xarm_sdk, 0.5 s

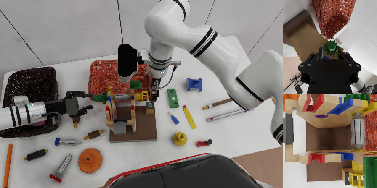R 397 -60 214, 3 5 -100, 99 -16 2, 41. L 417 159 192, 24 -85 -46, 73 -16 67, 36. Camera 112 38 792, 44 -10 -89, -21 -98 0
right.set_servo_cartesian([396.6, -59.8, 214.0, 178.8, -2.9, 80.8])
right.set_gripper_position(591)
left.set_servo_cartesian([417.0, 159.2, 192.2, 124.7, 35.6, 37.7])
left.set_gripper_position(513)

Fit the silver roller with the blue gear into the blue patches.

right.set_servo_cartesian([380.2, -90.4, 273.3, 179.0, -24.2, 76.6])
right.set_gripper_position(582)
left.set_servo_cartesian([373.6, 164.0, 200.6, 124.9, 23.7, 18.8])
